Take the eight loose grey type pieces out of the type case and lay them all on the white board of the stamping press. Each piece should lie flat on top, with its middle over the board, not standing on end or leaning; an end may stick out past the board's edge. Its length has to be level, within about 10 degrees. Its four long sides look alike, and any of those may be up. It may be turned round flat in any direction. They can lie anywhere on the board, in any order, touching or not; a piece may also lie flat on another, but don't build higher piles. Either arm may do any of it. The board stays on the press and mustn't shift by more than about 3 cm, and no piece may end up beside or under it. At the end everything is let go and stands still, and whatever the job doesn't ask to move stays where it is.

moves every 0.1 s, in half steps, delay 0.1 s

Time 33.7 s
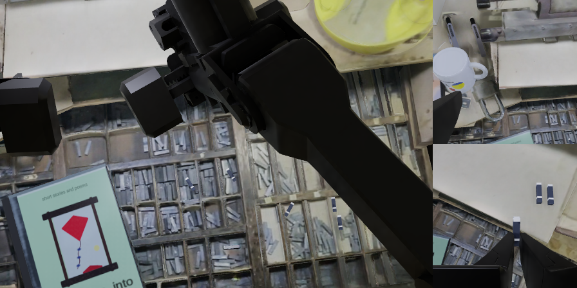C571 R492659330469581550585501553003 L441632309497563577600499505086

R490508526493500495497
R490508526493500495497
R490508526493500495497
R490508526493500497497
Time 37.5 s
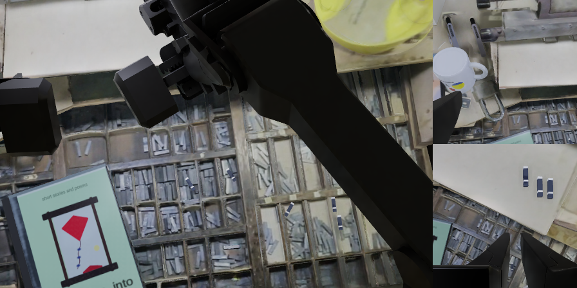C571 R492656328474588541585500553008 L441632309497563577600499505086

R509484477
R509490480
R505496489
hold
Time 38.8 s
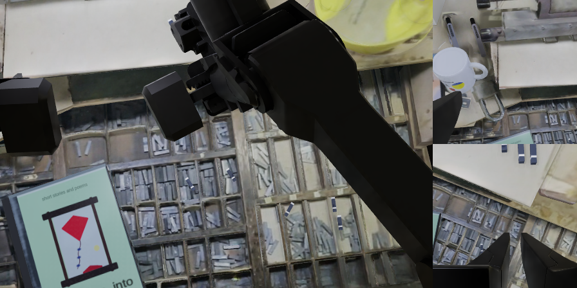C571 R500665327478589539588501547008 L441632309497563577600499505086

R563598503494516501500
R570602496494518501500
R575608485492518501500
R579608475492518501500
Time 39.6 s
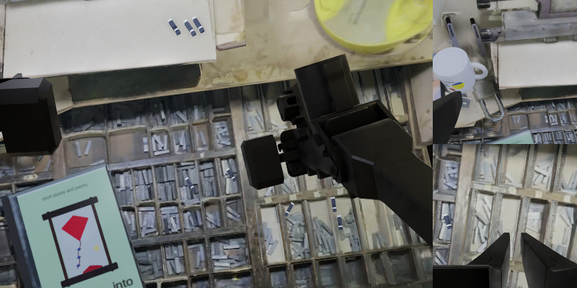C571 R529704317486593534597505524008 L441632309497563577600499505086

R562572437492516501500
R553560436494514501500
R544548441496512501500
R533536451496510501500
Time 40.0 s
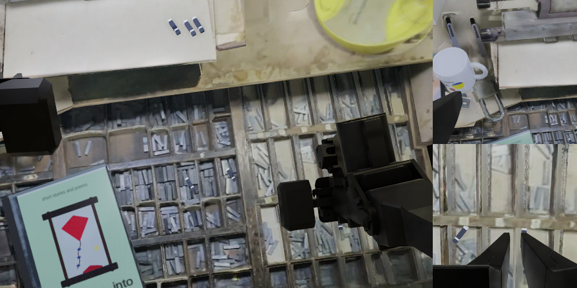C571 R541717304489594532599507513008 L441632309497563577600499505086

R525524462496508503500
R513514476
R507506489
hold
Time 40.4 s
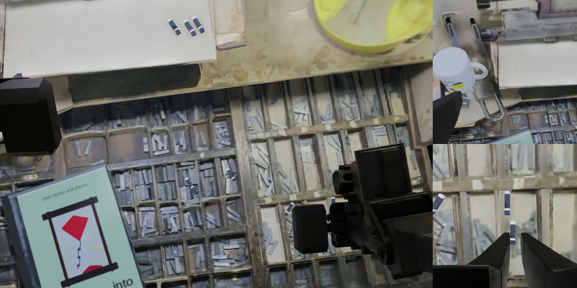C571 R545721298490595530599508508008 L441632309497563577600499505086

hold
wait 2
R498512502
R497520505500502500500
R495520505
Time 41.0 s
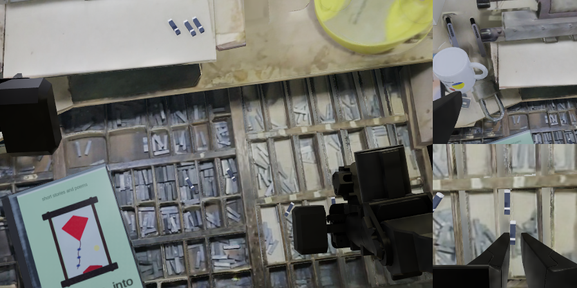C571 R545722298490595530599508508008 L441632309497563577600499505086

R497518505
R499518504
R500512502
R500510502
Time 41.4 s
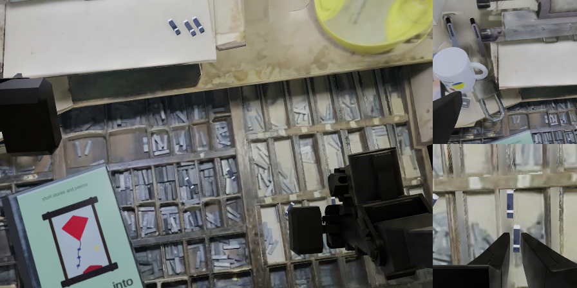C571 R544726298489595530599509508008 L441632309497563577600499505086

R500510502
R500508502
R500506502
R500504500
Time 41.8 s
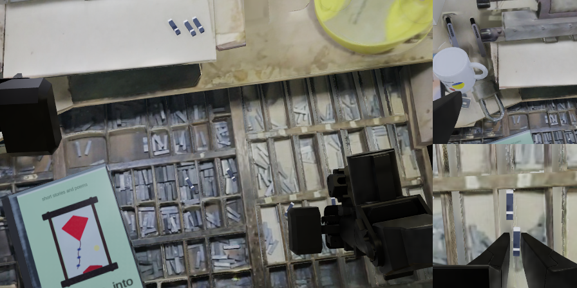C571 R544727298489595530599509508008 L441632309497563577600499505086

hold
R500500500500500500491
R500500500500500500491
hold
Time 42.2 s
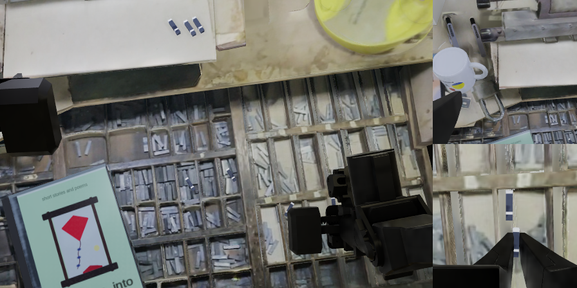C571 R544728298489595530599509508003 L441632309497563577600499505086

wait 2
R500492498
R500484498
R500476498
R502472498
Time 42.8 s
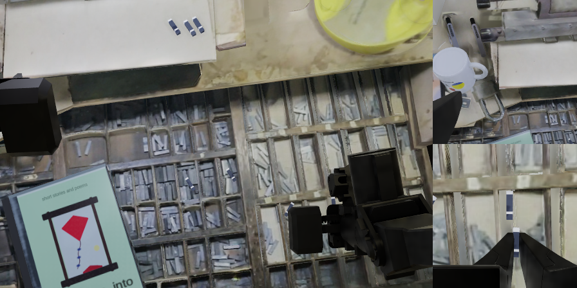C571 R544726298489595531599509508003 L441632309497563577600499505086

R501474496
R500486498
R500496500
R500500502
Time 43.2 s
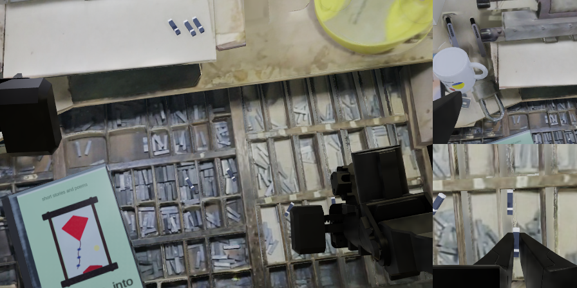C571 R544722298489595530599509508003 L441632309497563577600499505086

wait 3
R497496507
R486488518502496500497
R475476536504492499497
R461464552506488499497
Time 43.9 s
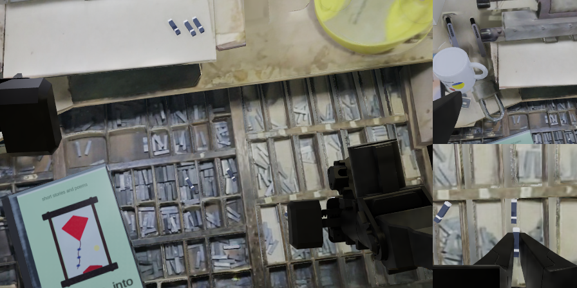C571 R543720300489594531599509509003 L441632309497563577600499505086

R447450564508486499497
R433436568510482499497
R421422568510480499497
R412410565510478499497
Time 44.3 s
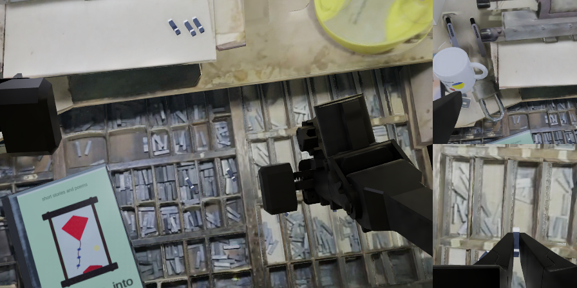C571 R531710313486593535598507520003 L441632309497563577600499505086

R407400556512476498497
R402392546512476500497
R402388532512478500497
R406388518512478500497
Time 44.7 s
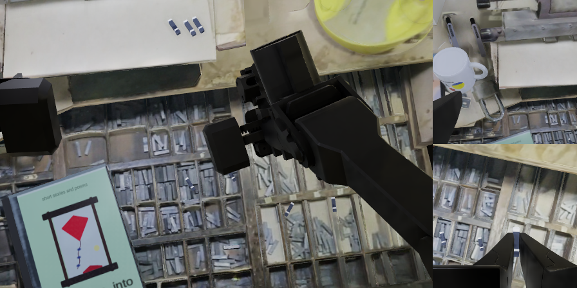C571 R512691325480590539593505536003 L441632309497563577600499505086

R414394506510478501497
R423402497508480501497
R438414491508484501497
R450426487508488501497
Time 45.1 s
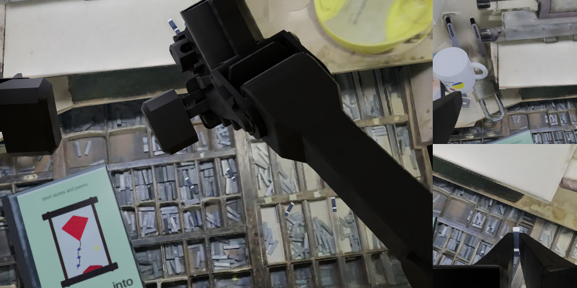C571 R497673327474587542588502548003 L441632309497563577600499505086

R464446489506490501497
R481470493502494500497
R493488497
hold
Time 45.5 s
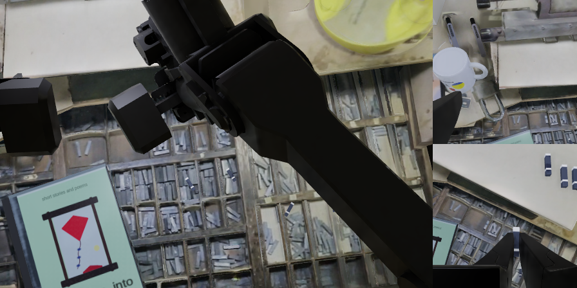C571 R489661325471585543584501555003 L441632309497563577600499505086

hold
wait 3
R493500511
R491502521
R490500528
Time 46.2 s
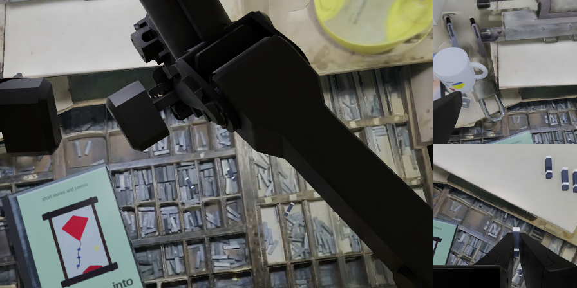C571 R488661326471585543584501555003 L441632309497563577600499505086

R490500530
R490498530
R490500528
R493500521
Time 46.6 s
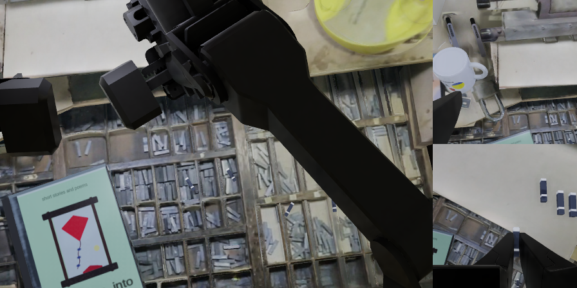C571 R487662332471585543584500554003 L441632309497563577600499505086

R493500521
R491500523
R490500528
R488500530
